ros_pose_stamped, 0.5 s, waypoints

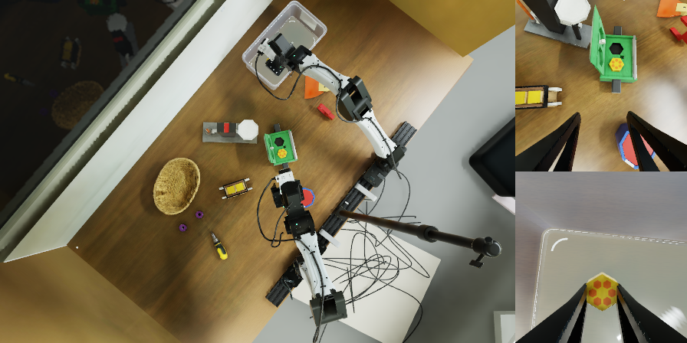R 607 -285 20, 45 2 -89, 6 -100 1, 33. L 262 74 147, 47 -32 -82, -56 -83 0, 57. Camera 314 157 1424, 4 -5 -100, -77 -64 0
right_pose: {position: {x: 0.6066, y: -0.2852, z: 0.0197}, orientation: {x: -0.973, y: -0.031, z: -0.231, w: 0.005}}
right_gripper: {position: 0.0332}
left_pose: {position: {x: 0.2617, y: 0.0739, z: 0.1474}, orientation: {x: 0.913, y: -0.278, z: 0.285, w: 0.086}}
left_gripper: {position: 0.0570}

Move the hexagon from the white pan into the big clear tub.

right_pose: {position: {x: 0.6087, y: -0.2759, z: 0.0144}, orientation: {x: -0.974, y: -0.037, z: -0.224, w: 0.007}}
right_gripper: {position: 0.0000}
left_pose: {position: {x: 0.2617, y: 0.0737, z: 0.1474}, orientation: {x: 0.913, y: -0.279, z: 0.285, w: 0.086}}
left_gripper: {position: 0.0577}
